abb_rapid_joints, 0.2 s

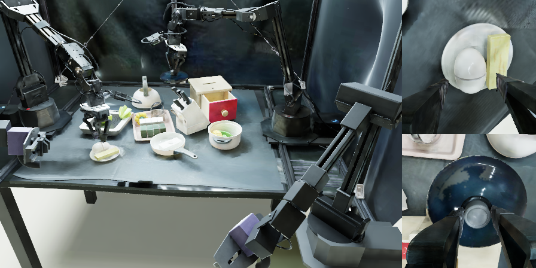R joints -27 20 -16 8 78 -52, 188 -23 166, -7 17 -98, 90 43 1, 25. L joints -24 -3 39 -8 41 -64, -157 178 57, -18 -15 -97, -69 -69 23, 48. Camera -1017 -215 598, 86 6 -51, 7 -100 0
T_ROB_R: MoveAbsJ [-26.5,19.7,-15.7,8.1,78.2,-52.4], vmax, fine, tool0;
T_ROB_R: g_MoveTo 25.5;
T_ROB_L: MoveAbsJ [-23.5,-2.8,39.1,-8.4,41.4,-63.5], vmax, fine, tool0;
T_ROB_L: g_MoveTo 48.4;

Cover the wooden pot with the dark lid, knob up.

T_ROB_R: MoveAbsJ [-25.3,13.0,-8.6,7.5,78.4,-51.2], vmax, fine, tool0;
T_ROB_R: g_MoveTo 18.8;
T_ROB_L: MoveAbsJ [-23.6,-3.6,38.0,-8.0,42.5,-64.6], vmax, fine, tool0;
T_ROB_L: g_MoveTo 47.4;
